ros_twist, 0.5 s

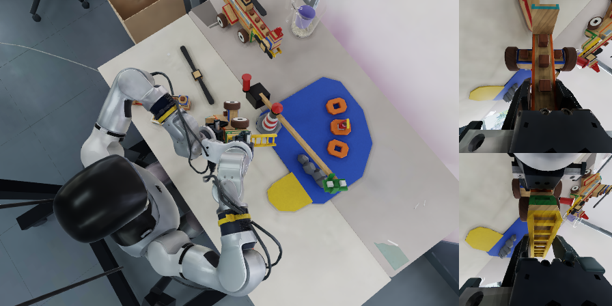R 308 -38 241, 51 27 -81, 54 64 55, 31. L 299 41 156, 68 2 -73, 55 65 53, 31. Camera 177 -135 900, 11 15 -98, 78 -63 0

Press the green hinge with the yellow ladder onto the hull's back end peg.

right_twist: {linear: {x: 0.014, y: 0.010, z: 0.017}, angular: {x: 0.00, y: 0.00, z: 0.00}}
right_gripper: {position: 0.000}
left_twist: {linear: {x: 0.000, y: 0.000, z: 0.000}, angular: {x: 0.00, y: 0.00, z: 0.00}}
left_gripper: {position: 0.000}
